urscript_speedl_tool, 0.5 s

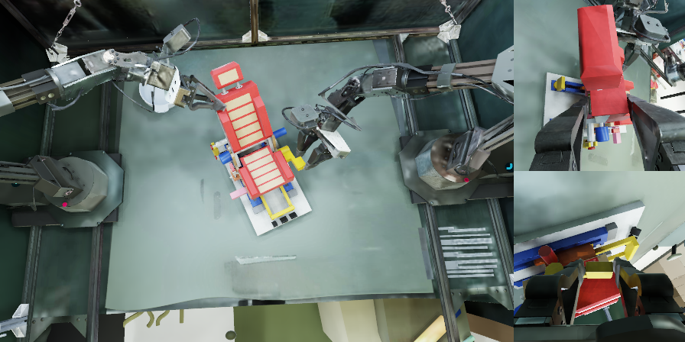R 108 770 228, -49 68 -54, 41 -37 -83, 30. L -88 645 326, 86 50 -8, 32 -66 -68, 39. Camera 861, -1 97 26, 100 1 0

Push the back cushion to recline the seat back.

speedl(in_tool([0.009, -0.001, 0.011, 0.21, -0.01, -0.20]), a=5) # right
rq_move(255) # right
speedl(in_tool([-0.001, 0.002, -0.001, 0.02, -0.01, 0.01]), a=5) # left
rq_move(97) # left
